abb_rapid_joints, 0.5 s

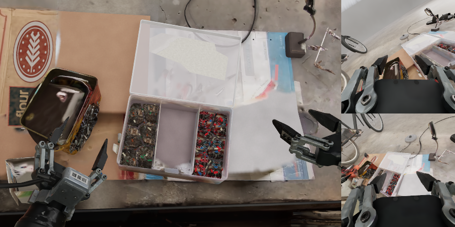R joints -65 20 6 108 79 -17 2, 503 -262 225, 70 41 -59, 32 -91 -26, 83. L joints 79 -63 -5 -110 8 13 -9, 480 95 201, 92 -29 -26, -38 -82 -43, 75. Camera 292 2 849, 33 -8 -94, -1 -100 8
T_ROB_R: MoveAbsJ [-65.3,20.0,5.6,108.3,78.9,-17.1,1.9], vmax, fine, tool0;
T_ROB_R: g_MoveTo 83.3;
T_ROB_L: MoveAbsJ [79.5,-63.0,-4.6,-110.2,8.0,12.9,-9.1], vmax, fine, tool0;
T_ROB_L: g_MoveTo 74.8;

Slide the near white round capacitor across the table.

T_ROB_R: g_MoveTo 82.1;
T_ROB_L: MoveAbsJ [71.9,-66.4,-5.9,-107.0,36.9,9.9,18.1], vmax, fine, tool0;
